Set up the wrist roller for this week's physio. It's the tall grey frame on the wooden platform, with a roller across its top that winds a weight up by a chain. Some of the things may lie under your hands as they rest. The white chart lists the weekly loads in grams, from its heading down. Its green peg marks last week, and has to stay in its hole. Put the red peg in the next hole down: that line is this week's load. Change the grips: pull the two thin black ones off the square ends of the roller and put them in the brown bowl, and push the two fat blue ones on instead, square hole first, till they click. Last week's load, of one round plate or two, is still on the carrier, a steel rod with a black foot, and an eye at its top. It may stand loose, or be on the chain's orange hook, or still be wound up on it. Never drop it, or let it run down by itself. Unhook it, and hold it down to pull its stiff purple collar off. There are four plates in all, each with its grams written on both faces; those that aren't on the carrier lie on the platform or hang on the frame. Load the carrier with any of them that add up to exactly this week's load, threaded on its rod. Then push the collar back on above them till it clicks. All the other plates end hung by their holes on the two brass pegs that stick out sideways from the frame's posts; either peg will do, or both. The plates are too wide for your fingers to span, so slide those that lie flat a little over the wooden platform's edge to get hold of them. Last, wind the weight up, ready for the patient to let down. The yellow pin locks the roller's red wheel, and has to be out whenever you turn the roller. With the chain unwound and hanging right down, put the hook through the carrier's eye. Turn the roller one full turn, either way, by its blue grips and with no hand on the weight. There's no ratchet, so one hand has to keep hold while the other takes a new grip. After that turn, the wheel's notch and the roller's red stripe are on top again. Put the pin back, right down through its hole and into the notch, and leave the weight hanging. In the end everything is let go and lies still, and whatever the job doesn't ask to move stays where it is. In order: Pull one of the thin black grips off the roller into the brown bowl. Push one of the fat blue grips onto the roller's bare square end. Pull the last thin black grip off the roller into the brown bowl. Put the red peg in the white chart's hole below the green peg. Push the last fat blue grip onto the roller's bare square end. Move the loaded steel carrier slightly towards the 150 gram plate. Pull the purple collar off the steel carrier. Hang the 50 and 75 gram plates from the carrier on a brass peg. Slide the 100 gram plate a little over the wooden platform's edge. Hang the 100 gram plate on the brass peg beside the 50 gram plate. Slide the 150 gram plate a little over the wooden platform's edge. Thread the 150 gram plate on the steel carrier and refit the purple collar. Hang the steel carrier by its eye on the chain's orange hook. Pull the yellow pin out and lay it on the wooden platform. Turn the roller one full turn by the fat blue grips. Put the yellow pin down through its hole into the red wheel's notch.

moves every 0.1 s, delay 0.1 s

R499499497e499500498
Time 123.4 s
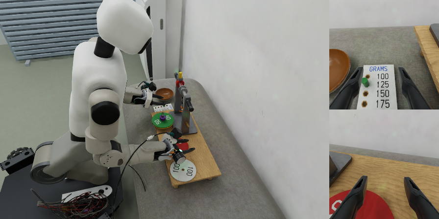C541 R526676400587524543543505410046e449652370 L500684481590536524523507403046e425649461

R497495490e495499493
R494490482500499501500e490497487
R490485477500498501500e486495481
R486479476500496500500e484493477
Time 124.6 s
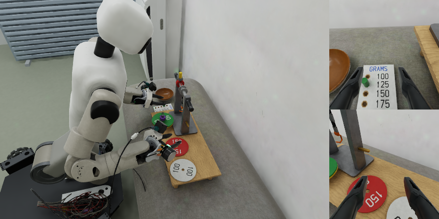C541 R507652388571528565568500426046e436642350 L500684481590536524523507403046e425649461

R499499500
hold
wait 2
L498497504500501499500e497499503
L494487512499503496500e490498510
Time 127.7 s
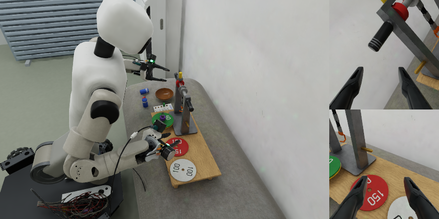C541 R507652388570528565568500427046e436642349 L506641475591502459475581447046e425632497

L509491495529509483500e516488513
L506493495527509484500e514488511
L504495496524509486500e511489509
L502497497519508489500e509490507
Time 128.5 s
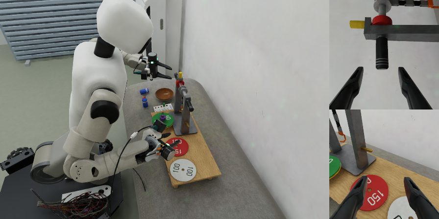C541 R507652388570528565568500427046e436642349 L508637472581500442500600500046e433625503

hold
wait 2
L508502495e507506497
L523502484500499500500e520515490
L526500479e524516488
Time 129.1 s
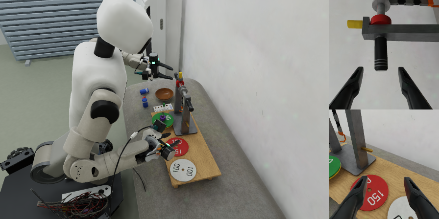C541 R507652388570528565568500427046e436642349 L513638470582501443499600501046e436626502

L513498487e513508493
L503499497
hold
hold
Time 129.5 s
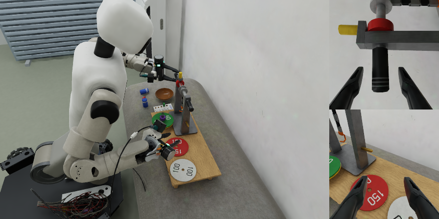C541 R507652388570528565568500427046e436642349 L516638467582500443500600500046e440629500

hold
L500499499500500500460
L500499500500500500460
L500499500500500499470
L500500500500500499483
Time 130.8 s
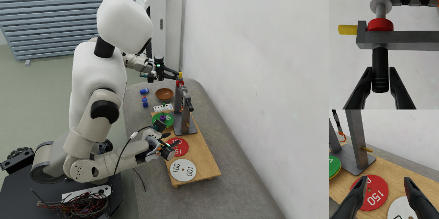C541 R507652388570528565568500427046e436642349 L516638468581500442500600500018e440628501

L494500531e494485510
L497500517e497492505
L500500504
hold
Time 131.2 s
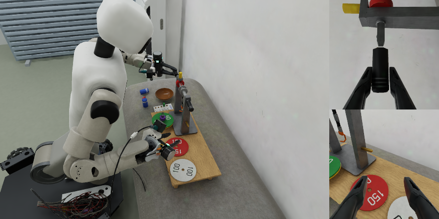C541 R507652388570528565568500427046e436642349 L515637476582500442500600500018e439625503

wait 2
L502500503498498500490e500501499
L508497511493491500490e501504497
L515494523486482501490e501508495
L518497535479475502490e502512492
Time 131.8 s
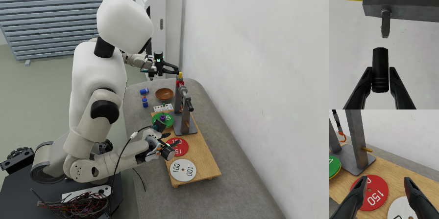C541 R507652388570528565568500427046e436642349 L518636481589495455500599489018e439627501

L517502546473469503490e502515489
L512512554468464506490e502516487
L503525558463462510490e502517485
L493540556460462512490e501518483
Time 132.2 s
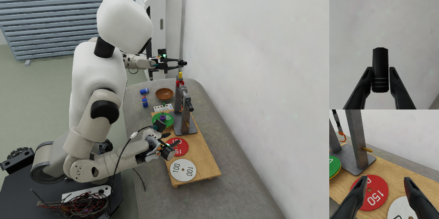C541 R507652388570528565568500427046e436642349 L524641504599497510508584446018e440634496

L482554549457463514490e501517482
L473564535455466516490e500516481
L467568519456470517490e499515481
L465566504457474516490e499513482
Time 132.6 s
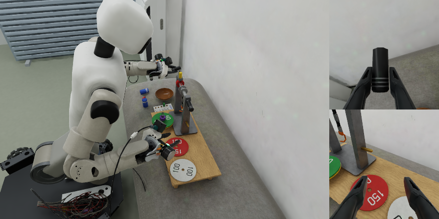C541 R507652388570528565568500427046e436642349 L514667520579541546530540413018e440640489

L466559491461479513490e498511483
L471548484467484511490e498509486
L478535484475488508490e499506490
L487520489486493504490e499503494
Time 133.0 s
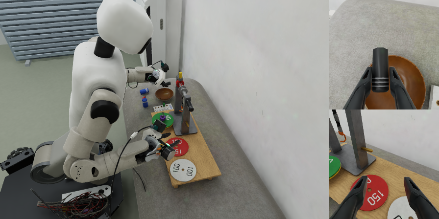C541 R507652388570528565568500427046e436642349 L502687515558574535549503413018e439644483

L494508496495498502490e500501497
L498502499
hold
hold
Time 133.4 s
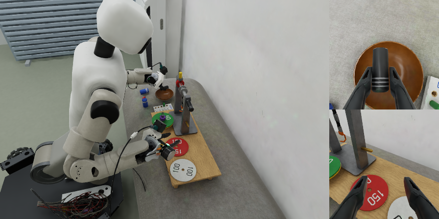C541 R507652388570528565568500427046e436642349 L500689514556576533551500414018e440644482

hold
L500506500e503500499
L499518499e509500498
L499525497e513499497
L499520495e511499497
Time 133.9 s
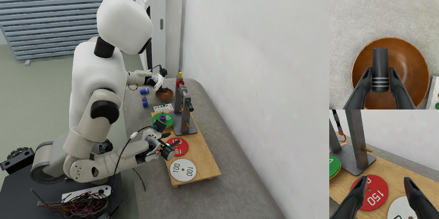C541 R507652388570528565568500427046e436642349 L500696514556576533551500414018e441644481

L500508497e505500499
hold
hold
hold
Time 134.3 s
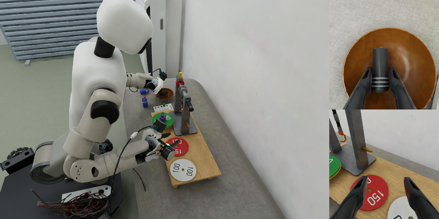C541 R507652388570528565568500427046e436642349 L499698513555577533551500414018e443644481

hold
hold
L500500500500500500516
L500500500500500500516
L500500500500500500512
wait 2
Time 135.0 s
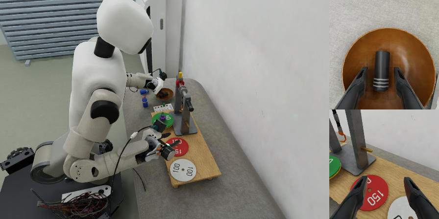C541 R507652388570528565568500427046e436642349 L499698513556577533551500414032e443644481

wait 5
L500498500e498500500
L499492500e493502500
L496487499e486503499
L494484499e483503499
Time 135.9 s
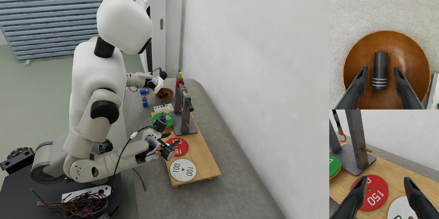C541 R507652388570528565568500427046e436642349 L499695512556577532550500414032e441645481

L493484498e484502500
L495489499e489501500
L497496500e495500500
L498499501
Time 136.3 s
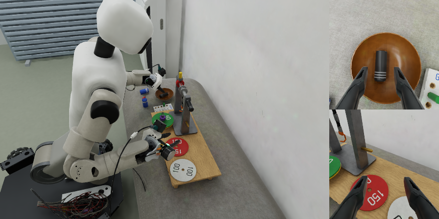C541 R507652388570528565568500427046e436642349 L498690512556576532550500414032e436645481

hold
hold
hold
L500499501501500501500e500500500
L500499501504503502500e499499501
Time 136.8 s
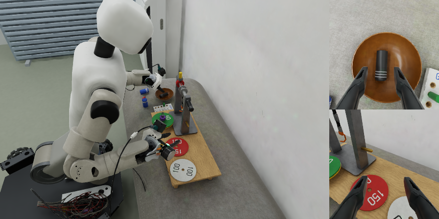C541 R507652388570528565568500427046e436642349 L497690512555577533550502413032e436645481

L500497502508507504500e498498504
L500496502512511506500e497498505
L499496502516515508500e496497506
L499496501519518509500e495496508
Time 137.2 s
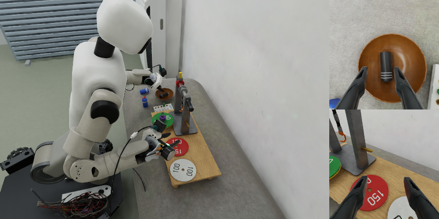C541 R507652388570528565568500427046e436642349 L497688513555575538536520409032e435644483

L498496501521520511500e494495510
L498495500523522512500e494494510
L497495499525524514500e494493511
L496496497526526515500e493492512
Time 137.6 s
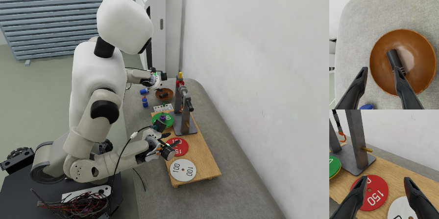C541 R507652388570528565568500427046e436642349 L497686513556570546500555416032e433642487

L495497496527528515500e493491512
L493498494528528515500e492491512
L491499493528529515500e492490512
L489500491527529516500e492489512
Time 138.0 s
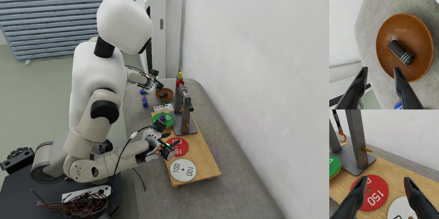C541 R507652388570528565568500427046e436642349 L494685511562562549457579456032e430638492

L487501490527529515500e493488512
L485502489526529514500e493488511
L483503488524529514500e493487511
L482503487522528513500e494487510
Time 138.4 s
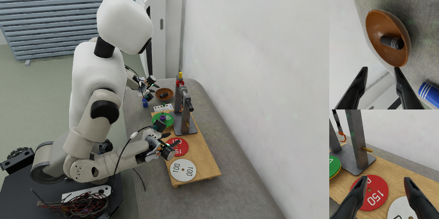C541 R507652388570528565568500427046e436642349 L488685506570556543433574512032e427633497

L480503488520526512500e494487509
L479503488518524511500e495488508
L479503488517523510500e495488507
L480502489514521509500e496489506
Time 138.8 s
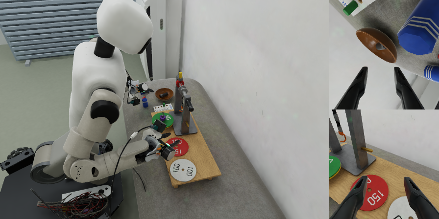C541 R507652388570528565568500427046e436642349 L480686501576557532437553556032e425627501

L481502490511518507500e496490505
L483502492509515506500e497492504
L486501494507512505500e498493504
L490500495505509504500e499494503
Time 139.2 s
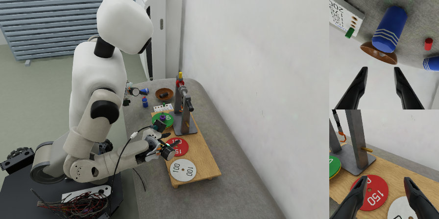C541 R507652388570528565568500427046e436642349 L473687498577560522448539576032e424624503

L494500497503505502500e499497501
L497500499e499499500
hold
hold
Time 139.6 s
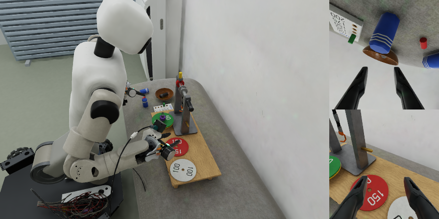C541 R507652388570528565568500427046e436642349 L471687497577560521451536579032e423623503

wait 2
L500502498502504502500e501501500
L498507493508513507500e505501500
L496512491516522511500e509502501
L496513493520525512500e510502501
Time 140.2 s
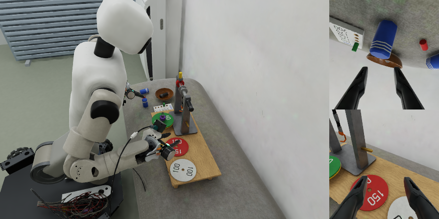C541 R507652388570528565568500427046e436642349 L470690495574565514465521591032e425623503

L497511497519522510500e510502501
L498506500513514506500e507501501
L500502501505505502500e503500500
hold
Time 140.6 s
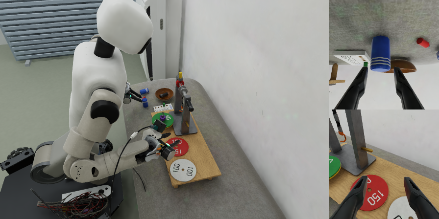C541 R507652388570528565568500427046e436642349 L469692494571570511485500599032e428623504

hold
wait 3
L500500499500500500508
L500500499500500500508
hold
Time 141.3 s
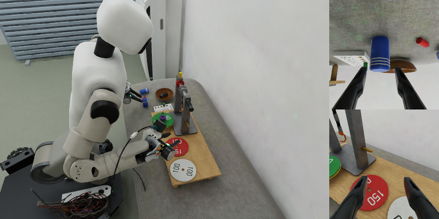C541 R507652388570528565568500427046e436642349 L469693494571570511485500599040e428624504

hold
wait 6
L502502501500502499500e502502499
L507508502501507497500e505507497
L513512503503512495500e508512494
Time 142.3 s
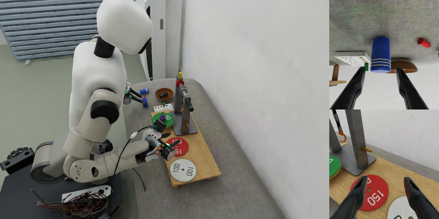C541 R507652388570528565568500427046e436642349 L470694494573568508490499599040e429625503

L515514502503515495500e511514492
L513513501503514496500e511512493
L508508500502510498500e508508495
L504503500501504500500e503503498
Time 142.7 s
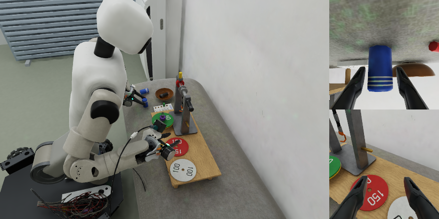C541 R507652388570528565568500427046e436642349 L475699494577564496509496599040e432629500

hold
hold
hold
hold
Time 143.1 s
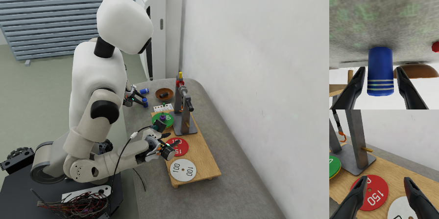C541 R507652388570528565568500427046e436642349 L475699494576564496510495599040e433630500

L500500501500500500460
L500500500500500500460
L500500500500500500473
L499500500500500500473
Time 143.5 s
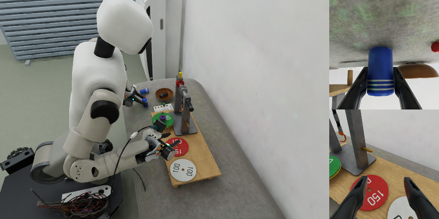C541 R507652388570528565568500427046e436642349 L475699494576564496510495599028e432628501

L500500500500500500473
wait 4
L500496500e499497503
L500486501e497488508
L500478502e496482512
L500482502e497485509
L500492501e499493504
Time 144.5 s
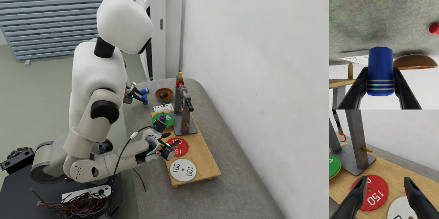C541 R507652388570528565568500427046e436642349 L475692494576564496510495599028e432625503

hold
hold
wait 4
L501500501499498500490e500501500
L506500502497494501490e501501499
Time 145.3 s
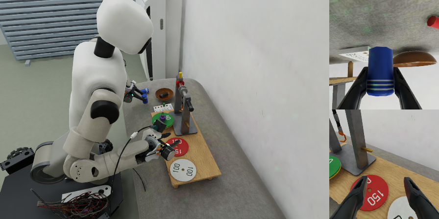C541 R507652388570528565568500427046e436642349 L475692495576564496509496600028e432624504

L513500503494490502490e502503499
L519499503489486503490e503504498
L523498502485483504490e503505497
L526495499481482504490e504506497
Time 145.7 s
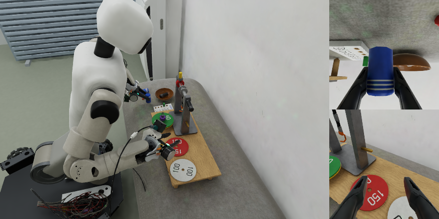C541 R507652388570528565568500427046e436642349 L484692496572570502484514598028e433625503

L529491494475482503490e505506497
L532485490470483502490e505506497
L534477486467486500490e504506496
L535468483465489496490e504505496
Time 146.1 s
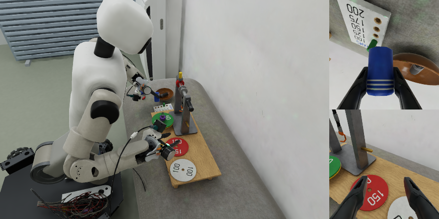C541 R507652388570528565568500427046e436642349 L497684491570570485462554575028e435627502

L534459482463492493490e504505497
L532450483463496490490e503505496
L528444487465500486490e503505496
L522442491468502484490e503504497
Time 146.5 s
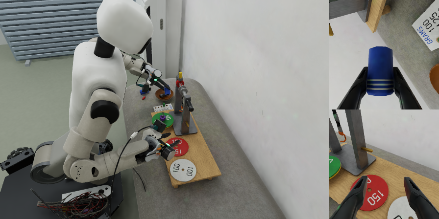C541 R507652388570528565568500427046e436642349 L510662484579542456471590533028e436629500

L516443497472502483490e502504497
L510447500477503483490e501504497
L504455502482503485490e501503498
L501467503488502488490e500502498
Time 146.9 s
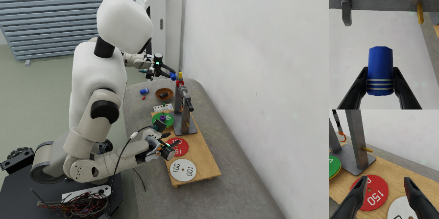C541 R507652388570528565568500427046e436642349 L513642484582510444491599505028e436630500

L500481502493501493490e500501499
L500493501497501497490e500501499
hold
hold
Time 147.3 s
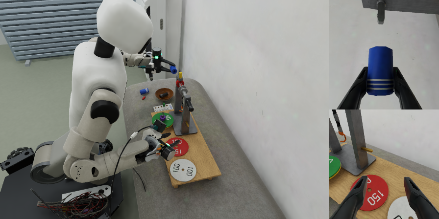C541 R507652388570528565568500427046e436642350 L513638484581502442497600499028e436631499

hold
hold
R500500506501499500500e502503503
R500497522504495501500e508509509
R500492542507490502500e517515515
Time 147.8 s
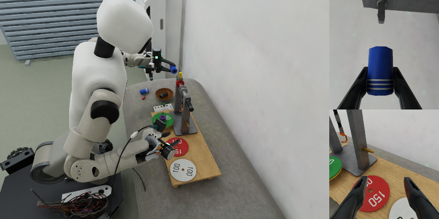C541 R507652392568527568570502429046e438644352 L513638484582502442497600499028e437631499

R497485558509485501500e524518521
R491478565508481499500e529518525
R486472565506479496500e531514527
R482471557504479495500e530510525
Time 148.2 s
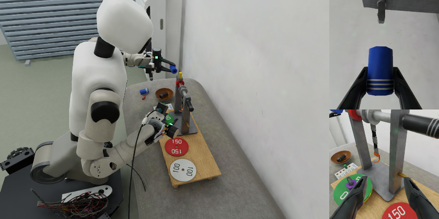C541 R504644418547520586586509450046e448650360 L513638484582502442497600499028e437631499

R482476544502483495500e524506521
R487484526501489496500e515503513
R495493510501496498500e506501505
R499498502
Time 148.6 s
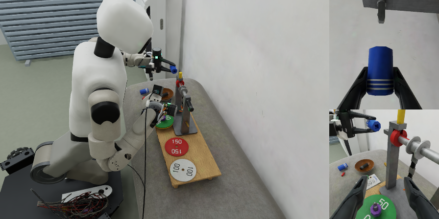C541 R499638430533516593594505466046e455652366 L513638484582502442497600499028e437631499

hold
hold
hold
L503500491500499502490e500501499
L506500474499498504490e501504497
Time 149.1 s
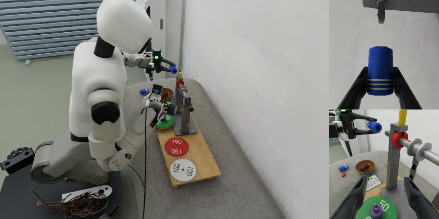C541 R499638430533516593594505466046e455652366 L514638483582502443496600499028e437631499

L505501468499499504490e502505496
L502501483e501502498
L500500496
hold
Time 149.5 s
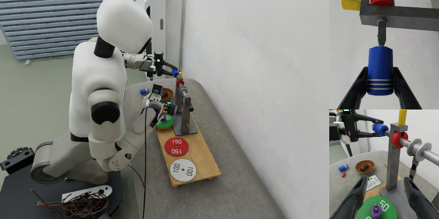C541 R499638430533516593594505466046e455652366 L515637475583504444493600498028e437632498

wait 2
L500501496500501501506
L501501492
L502500491500500499500
L501500492
